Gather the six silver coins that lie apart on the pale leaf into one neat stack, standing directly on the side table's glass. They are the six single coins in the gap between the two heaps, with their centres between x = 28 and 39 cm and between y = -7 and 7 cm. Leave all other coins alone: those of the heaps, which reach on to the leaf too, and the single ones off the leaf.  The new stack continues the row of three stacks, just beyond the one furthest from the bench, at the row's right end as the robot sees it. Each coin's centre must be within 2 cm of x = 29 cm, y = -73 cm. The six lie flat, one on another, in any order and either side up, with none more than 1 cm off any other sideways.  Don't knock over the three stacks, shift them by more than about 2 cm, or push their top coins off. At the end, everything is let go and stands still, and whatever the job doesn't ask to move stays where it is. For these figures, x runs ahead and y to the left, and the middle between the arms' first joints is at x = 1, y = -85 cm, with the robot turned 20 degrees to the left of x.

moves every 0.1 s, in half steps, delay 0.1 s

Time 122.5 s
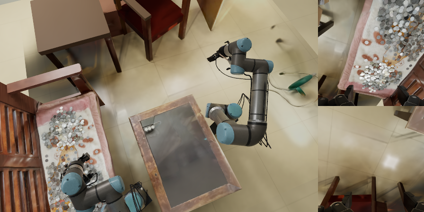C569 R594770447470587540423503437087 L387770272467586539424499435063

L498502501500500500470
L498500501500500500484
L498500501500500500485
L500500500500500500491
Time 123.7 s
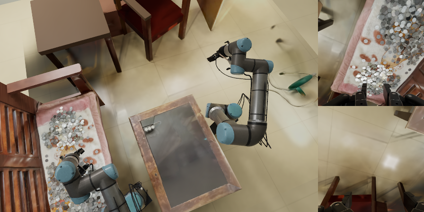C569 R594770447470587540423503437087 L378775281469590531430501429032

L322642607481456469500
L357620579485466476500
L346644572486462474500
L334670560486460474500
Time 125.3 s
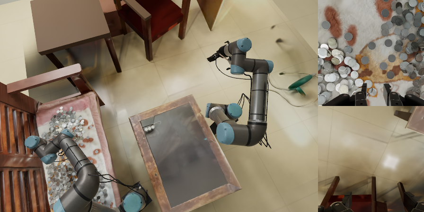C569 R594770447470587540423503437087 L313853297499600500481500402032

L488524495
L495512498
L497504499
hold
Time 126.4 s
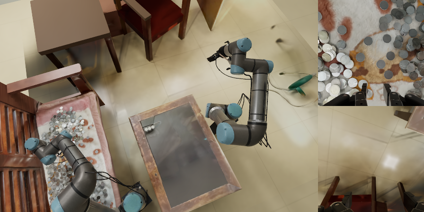C569 R594770447470587540423503437087 L310861293500600500480500402032

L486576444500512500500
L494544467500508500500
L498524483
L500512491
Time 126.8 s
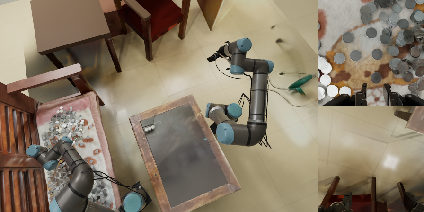C569 R594770447470587540423503437087 L308870287500600500475500403032

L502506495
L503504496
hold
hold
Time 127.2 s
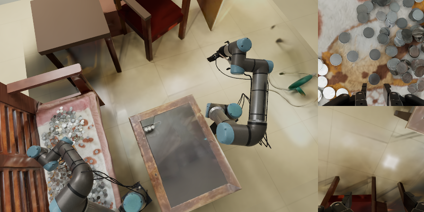C569 R594770447470587540423503437087 L308871286500600500474500403032

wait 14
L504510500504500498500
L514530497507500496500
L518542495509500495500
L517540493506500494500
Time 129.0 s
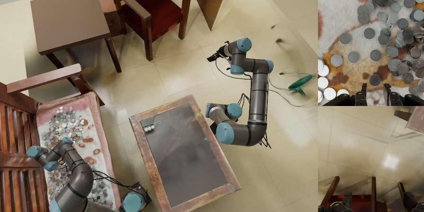C569 R594770447470587540423503437087 L309872286501600502474502403032

L512532493504500495500
L509522495
L504514495
L503510496
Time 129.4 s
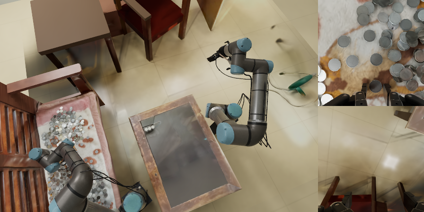C569 R594770447470587540423503437087 L310875286502600504474504404032

L501508497
L501506497
L501504497
hold
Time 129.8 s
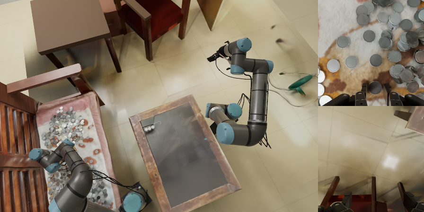C569 R594770447470587540423503437087 L310876285502600504474504404032

hold
hold
hold
L500500500
L500502500
hold
hold
hold
hold
L500502500
L500502500
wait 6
L500500500500500500468
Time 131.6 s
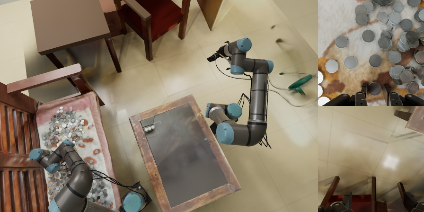C569 R594770447470587540423503437087 L310877285503600504474504403032

L500500500500500500468
L500500500500500500468
hold
L500500500500500500477
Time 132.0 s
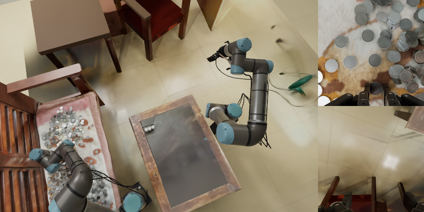C569 R594770447470587540423503437087 L310876285502600503474504403023

L500500500500500500477
L500498500500500500477
L498496501
L498494501
L500492500
L500492500
L498480501
L499460503
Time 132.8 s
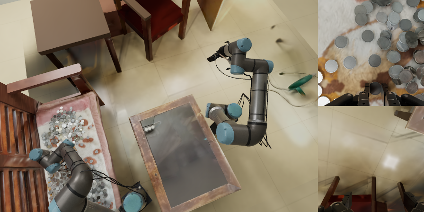C569 R594770447470587540423503437087 L310876285503600503474504403023

L500448504
L500454504
L500464504
L499476503
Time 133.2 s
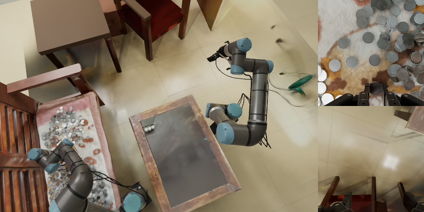C569 R594770447470587540423503437087 L310872285503600503474504403023

L499484503
L499488503
L499492503
L499492503
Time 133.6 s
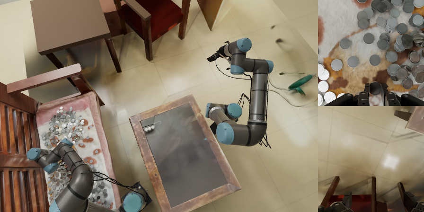C569 R594770447470587540423503437087 L310871285503600503474504403023

L498494501
hold
hold
hold
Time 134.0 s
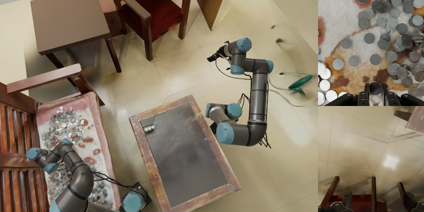C569 R594770447470587540423503437087 L310870285502600503474504403023

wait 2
L500516500
L500538500497500499490
L500550500
L502548499
L504536498
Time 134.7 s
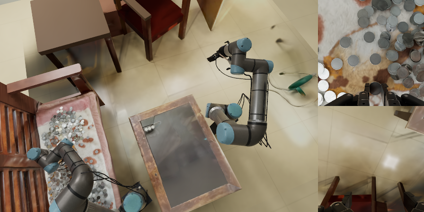C569 R594770447470587540423503437087 L310872285502600503474504403023

L504522498
L502514499
L502510499
L503508501
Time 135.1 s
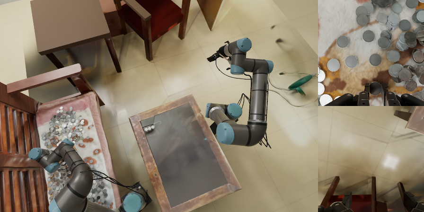C569 R594770447470587540423503437087 L310875285502600503474503403023

L503506501
L503504501
hold
hold
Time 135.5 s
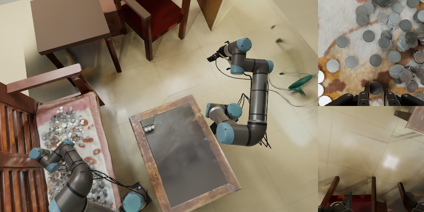C569 R594770447470587540423503437087 L310876285502600502474503403023

hold
L500498500500500500514
L499498498500500500509
L499498498500500500509
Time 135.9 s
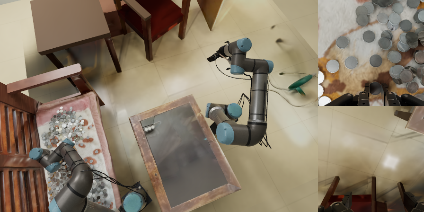C569 R594770447470587540423503437087 L310876285503600502474503403023

L499498498500500500509
L499498498500500500509
hold
hold
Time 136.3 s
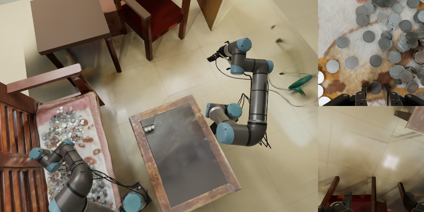C569 R594770447470587540423503437087 L311876285503600502474503403032

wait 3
L499500503
L499504503
L499508503
L499508503
L501508502
L500508500
L502506499
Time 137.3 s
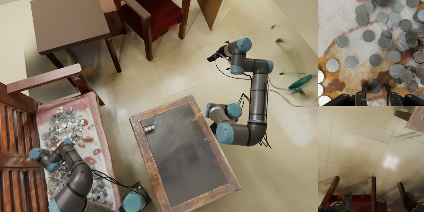C569 R594770447470587540423503437087 L310876285502600503474503403032

L502506499
L502506499
L502506499
L502506499
L502504499
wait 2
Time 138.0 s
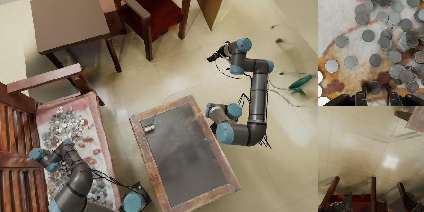C569 R594770447470587540423503437087 L310877285502600502474503403032

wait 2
L500500500
L500500500500500500468
L500500500500500500468
L500500500500500500468
hold
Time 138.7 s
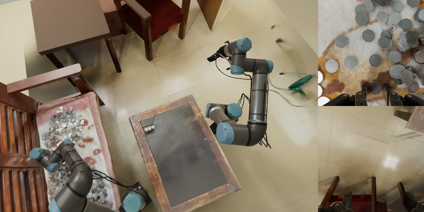C569 R594770447470587540423503437087 L310876285502600502474503403023

L504494500500500500477
L504490498500500500477
L504490498500500500477
L502490499
L500478500
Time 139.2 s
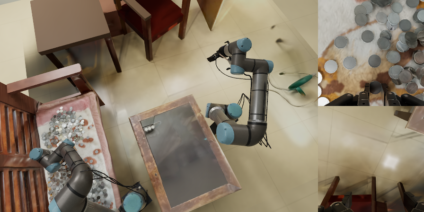C569 R594770447470587540423503437087 L310876285502600502474503403023

L501466502
L501454502
L499444503
L499452503
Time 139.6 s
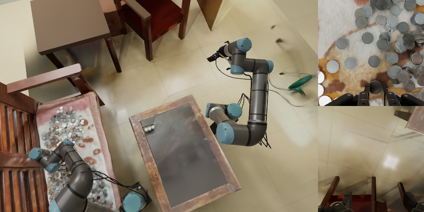C569 R594770447470587540423503437087 L311873285502600502474503403023

L499464503
L499478503
L497486504
L496492502
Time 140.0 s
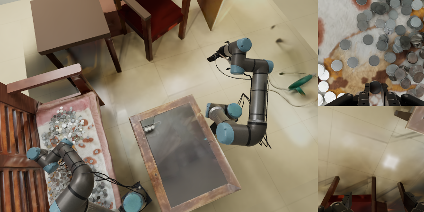C569 R594770447470587540423503437087 L311869285502600502474503403023

L496494502
L498496501
hold
hold
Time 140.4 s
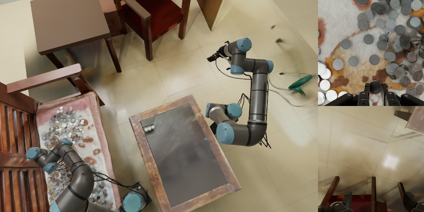C569 R594770447470587540423503437087 L310868285502600502474503403023

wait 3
L507500510500504500490
L524496537500514500490
L556488579500530500490
L594478629500550500490
L642468676498570501490
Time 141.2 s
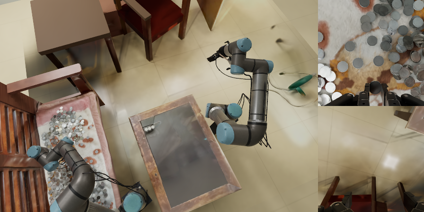C569 R594770447470587540423503437087 L314867291502600502467503406023

L691458715498590501490
L663466676498574501490
L703460693501586502490
L655470637501564502490
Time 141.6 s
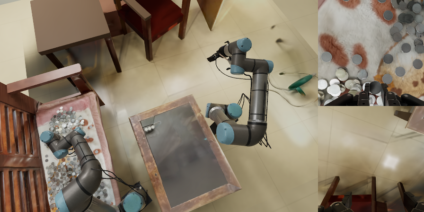C569 R594770447470587540423503437087 L331863311502600501441502419023

L706462659501582502490
L662472620500564500490
L724462643498584501490
L678472607498566501490
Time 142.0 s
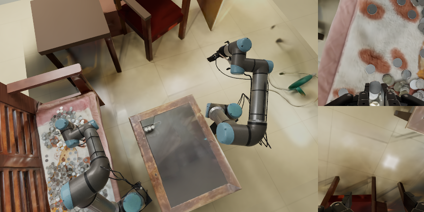C569 R594770447470587540423503437087 L353859330502600501420502441023

L744462625498588501490
L691472593500568500490
L757462602501592502490
L701472574501570502490
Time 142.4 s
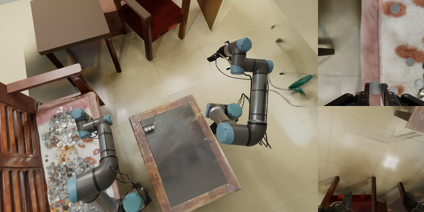C569 R594770447470587540423503437087 L381854345502600500404502473023

L766464577501592502490
L707472552500572500490
L769464548500592500490
L708474531500572500490
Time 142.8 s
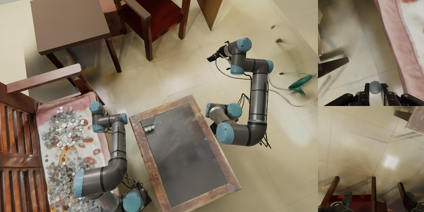C569 R594770447470587540423503437087 L406851353501600500400501503023

L764466522500590500490
L702476512498570501490
L750470497499586503490
L781466478499598503490
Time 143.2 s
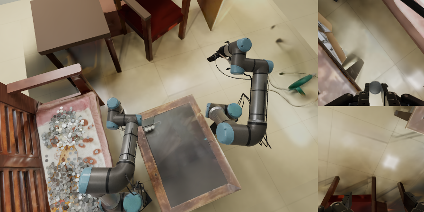C569 R594770447470587540423503437087 L437847357501600500408501539023

L730472476501582502490
L748470459501590502490
L744470444500590500490
L744472430500592500490
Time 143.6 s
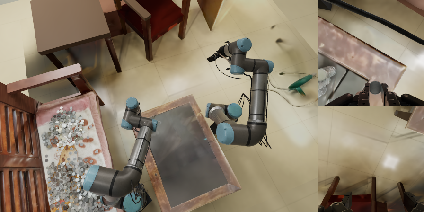C569 R594770447470587540423503437087 L467843354500600500429500570023

L727474423500588500490
L690478427500576500490
L639484441501556502490
L589490459501536502490
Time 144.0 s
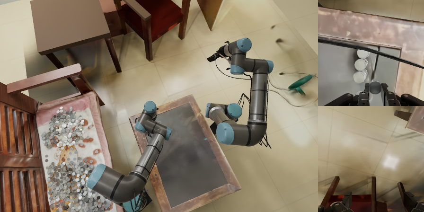C569 R594770447470587540423503437087 L493840346501600500457500590023

L549494473499520503490
L524498485498510501490
L511500492
L504500495
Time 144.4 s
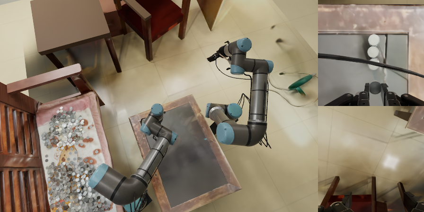C569 R594770447470587540423503437087 L499839343500600500465500594023

hold
hold
hold
hold
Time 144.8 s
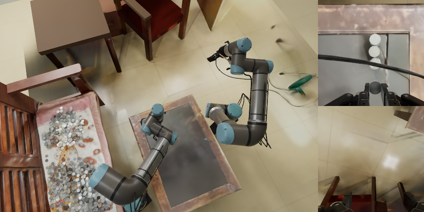C569 R594770447470587540423503437087 L500839343500600499465501594023

hold
L502536504
L501602502
L500634500
L499620498
L496588497
L498552496
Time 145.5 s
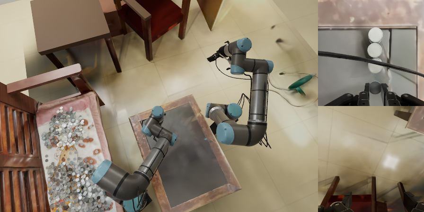C569 R594770447470587540423503437087 L500852343500600500465500594023

L499528498
L499514498
L499508498
L499506498
